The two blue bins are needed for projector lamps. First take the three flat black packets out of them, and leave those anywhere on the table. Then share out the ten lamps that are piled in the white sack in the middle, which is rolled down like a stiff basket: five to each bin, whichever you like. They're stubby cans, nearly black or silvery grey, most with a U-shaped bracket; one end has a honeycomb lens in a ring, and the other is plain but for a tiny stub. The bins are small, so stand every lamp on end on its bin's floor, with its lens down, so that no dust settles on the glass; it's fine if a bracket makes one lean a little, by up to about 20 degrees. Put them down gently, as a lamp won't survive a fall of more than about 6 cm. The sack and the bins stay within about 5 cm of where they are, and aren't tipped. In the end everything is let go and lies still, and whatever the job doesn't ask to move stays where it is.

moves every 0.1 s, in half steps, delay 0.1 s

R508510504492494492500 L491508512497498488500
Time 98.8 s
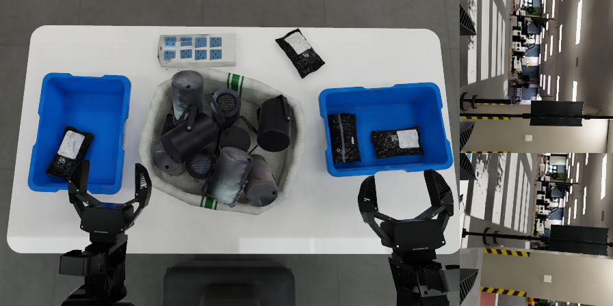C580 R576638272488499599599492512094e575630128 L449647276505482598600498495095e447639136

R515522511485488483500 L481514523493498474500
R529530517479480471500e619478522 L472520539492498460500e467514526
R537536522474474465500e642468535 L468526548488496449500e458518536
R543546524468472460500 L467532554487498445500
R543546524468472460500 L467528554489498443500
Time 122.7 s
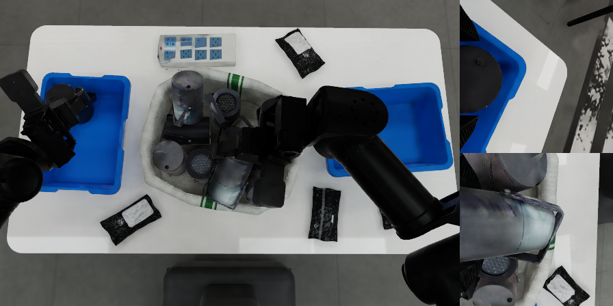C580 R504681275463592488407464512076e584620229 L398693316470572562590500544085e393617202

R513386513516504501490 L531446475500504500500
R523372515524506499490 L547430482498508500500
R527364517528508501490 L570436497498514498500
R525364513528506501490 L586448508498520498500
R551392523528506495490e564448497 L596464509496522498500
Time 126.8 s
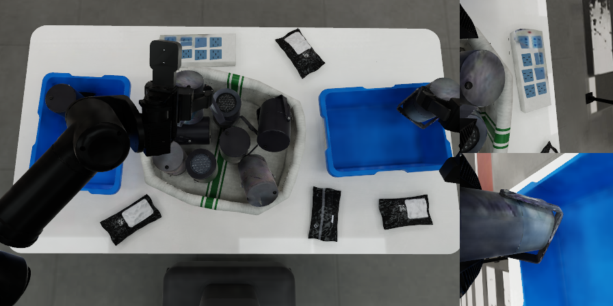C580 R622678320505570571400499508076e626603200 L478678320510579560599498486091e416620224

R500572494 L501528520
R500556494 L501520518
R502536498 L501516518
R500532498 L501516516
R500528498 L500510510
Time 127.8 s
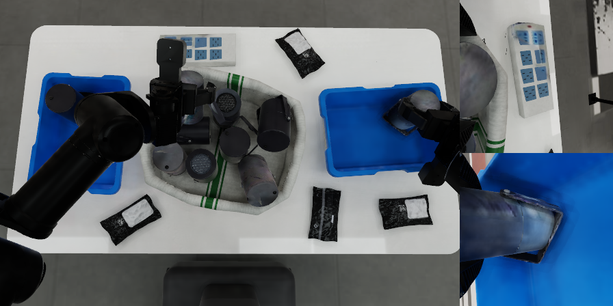C580 R622695320505571570400499509076e620611203 L479686325510580560599497486094e421620226

R498504498
R498504498
R500504498
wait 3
R500502500500500500514 L500500502502500500460
R500502500500500500511 L500502502502500500460
R500502500500500500509 L500504498500500500460
L500502498498500500460
R498484494 L502484494500500502460
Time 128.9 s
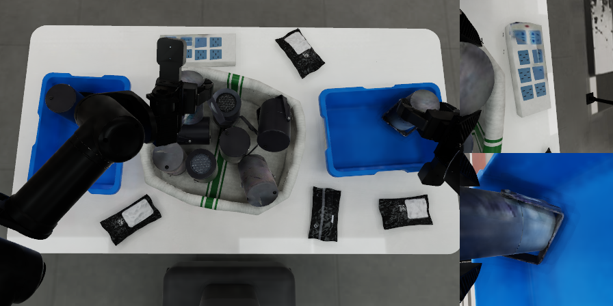C580 R623695320506571571400499509085e620611203 L479685326510579560599497486075e420620226

R498466490 L506468490500500502460
R483444481494500504500 L515430489
R461434474490500508500 L519400489
R417446474481500513500 L506372494506502496490
R385468470471502519500 L488360491508502496490
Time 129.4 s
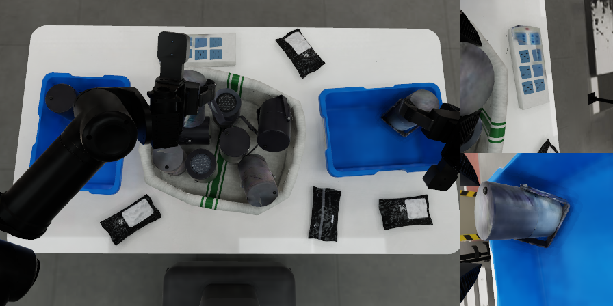C580 R614685313502578563401494511086e623606202 L482669320510580559599498485075e416618226

R367472473469502521500 L460364490512502497490
R371472476469502521500 L449372483514504497490
R373474474469502523500 L413436468518504497490e417498434
R377474474471504523500 L394492455524506495490e397508389
R377476474469504521500 L381536438520506497490
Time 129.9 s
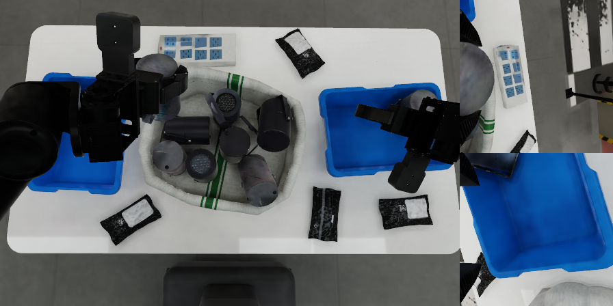C580 R580679305487592537404479518086e616609212 L463648314515571569598497482075e399610214

R375480472469502521500 L387536436520508497490
R375482470469502521500 L385536440518508497490
R378484466467502520500 L387540438518506497490
R379482468467504520500 L393536441518506497490
R381482470469504521500 L401540441514506499490
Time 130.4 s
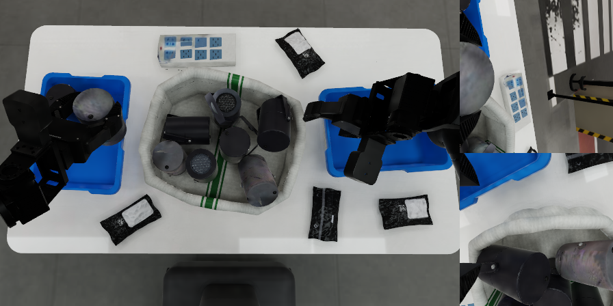C580 R547674296469595508410468529086e603614223 L434656300523555580597497474075e377596185

R403488475475502517500e447520523 L397542443514506499490
R429492481481502511500e457516516 L391546443514506499490
R464494492490502506500 L387558438514506499490
R490500498 L389562441516506499490
L412562456512504499490
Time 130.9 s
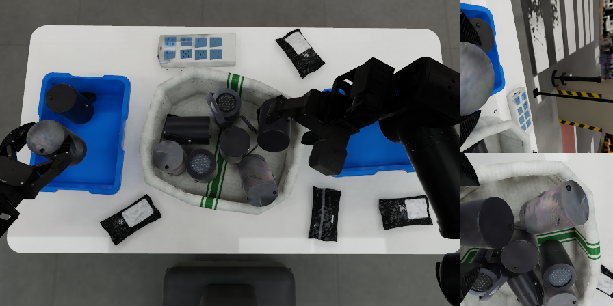C580 R531672292461592496413464535086e594617227 L408666286530540586595499468075e373580179

L439558471508502500490
L471528489
L488508497
L500494504
L502494504
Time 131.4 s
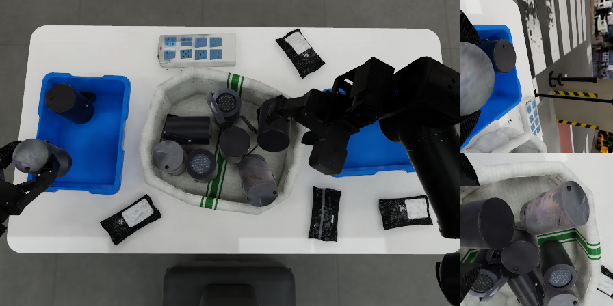C580 R531672292461592496413464535086e594617227 L400674282531538587594500467075e373588176

L502494504
L502494504
L502494504
L500496504
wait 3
R492522498504504504508 L500520502500498498490
R482544493510506508508 L500542502502498498490
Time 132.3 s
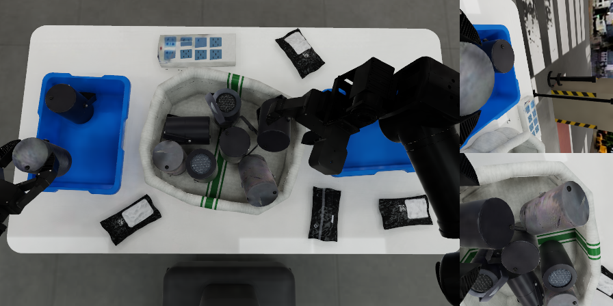C580 R531673292460592497414464535086e594617227 L400674283531537587594500467075e374589176

R481550489506506508507 L498560500
R486544493504504504500 L496566502
R488532499 L494552502
R488526497 L496538500
R490524500 L496528500
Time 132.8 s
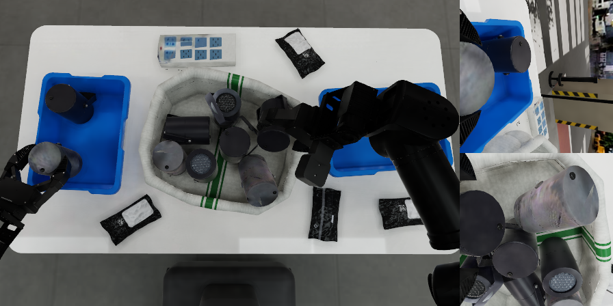C580 R527683291456590502416458536094e593622223 L401687283531536588594499467075e378604173

R490524500 L500528498
R494516498 L498526498
R498506498 L500526498
L500516500
L500508498
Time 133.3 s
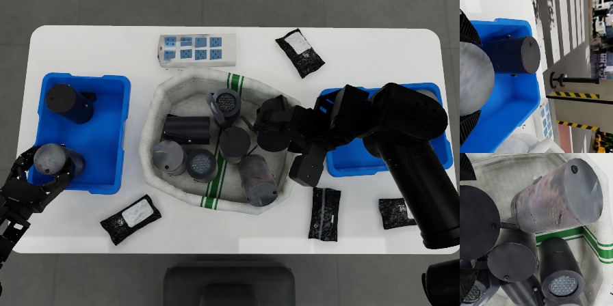C580 R525686291456590502417458536094e591622223 L400692283530536588595500467075e381610173

L500504498
L500504498
L500504498
L500504496
L500504496
L500502498
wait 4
R500500500500500500460 L500502500500500500514
R500500500500500500460 L502502500500500500511
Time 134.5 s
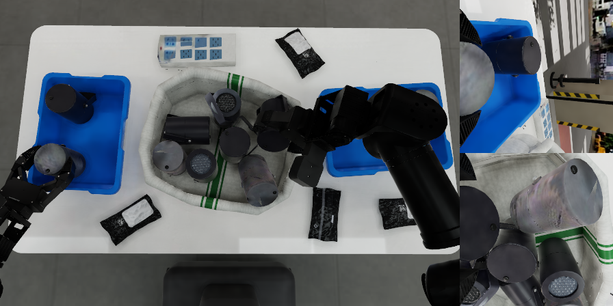C580 R525686291456590502417458536092e591622223 L400693283530536588595500468075e381610173

R500500500500500500460 L502502498500500500509
R500500500500500500460 L500500500500498500505
R496482504500500500460 L500484500
R492464508500500500460 L500470500
R485432517 L502452500500502500500
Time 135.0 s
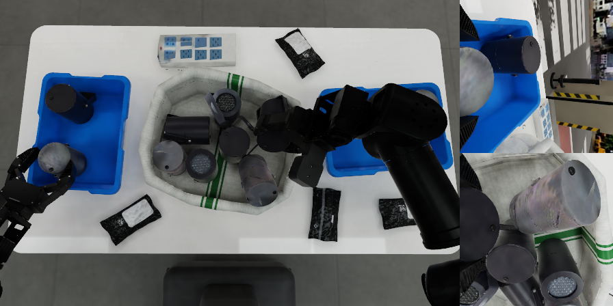C580 R525684290457590501416459537076e592622222 L400690283530536588595499468085e380606174

R483408525502502502490 L508438498502504502500
R497400528503522514490 L542430496504520510500
R517406527503540524490 L574432494503534516500
R539426518501548528490 L590454492505542518500
R539434514501548530490 L594476493507544520500
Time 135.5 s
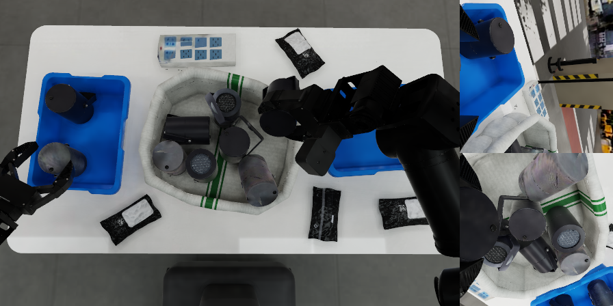C580 R526662297446583514435448555076e597623217 L413676281545539581585510448085e375594176

R539438512501550530490 L594488495507542520500
R541436514501550530490 L594486499509542518500
R541438512501550530490 L596488499509544518500
R541440514503550528490 L596488499507544520500
R539472512503550530490 L596486501509542520500
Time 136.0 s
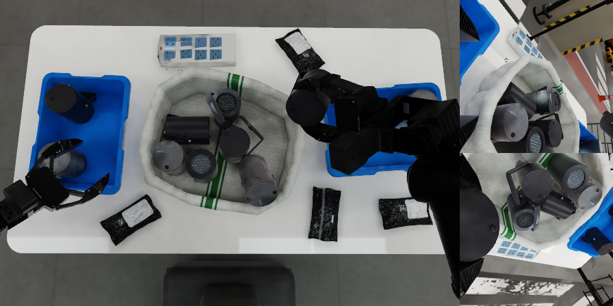C580 R537647301439567542482437576076e603631198 L438676277566547559553527420085e376597179

R539502512501550530490 L596484501509542518500
R542526510499550530490 L596486499509544518500
R539524512501550530490 L596486501509544518500e525554523
R542530510499548530490 L598488499507544518500e531558530
R541530512501548530490 L598484501509542518500
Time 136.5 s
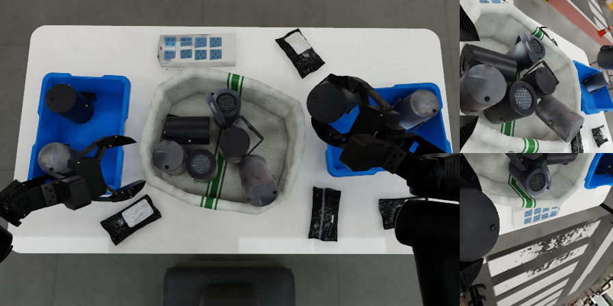C580 R548652305448551569535439571076e593640181 L462676275575558532510538408085e381607186

R543528514501550530490 L596484501511542519500
R541528512499550530490 L598488497509544518500
R541528512499550530490e449514470 L598488497507544518500
R539528512501550530490e457510478 L598488499507544518500
R537526512501548528490 L596490499509544520500
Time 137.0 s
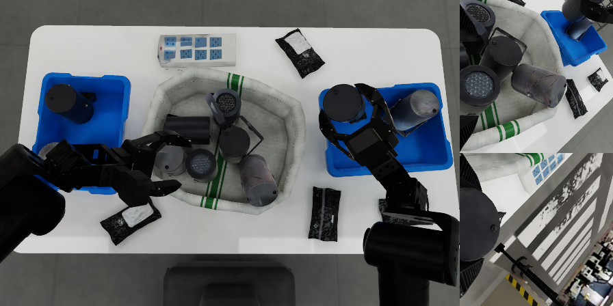C580 R561659310475540588578454543076e577646172 L487674272570571506465541416085e394618201

R533524512501548530490 L596492499509544520500
R539520514501550530490e438508507 L594500497507544520500
R541518514499550530490e469502515 L594512497507544520500
R539512516501548530490 L578542498507536516500e595516561
R535510518503548530490 L564568499505528512500e590516544
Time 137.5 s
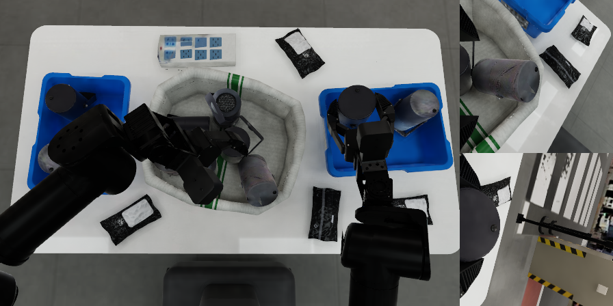C580 R571665313507538592598479501076e565648173 L510677271555583486429537440085e413623219

R537514516501548528490e504500534 L542570496502520510500
R539512518501546526490e510498541 L530552499502514508500
R531506516501536520490 L514526503500506504500
R523502513501528516490 L504508502
R512500509502514510490e505498518
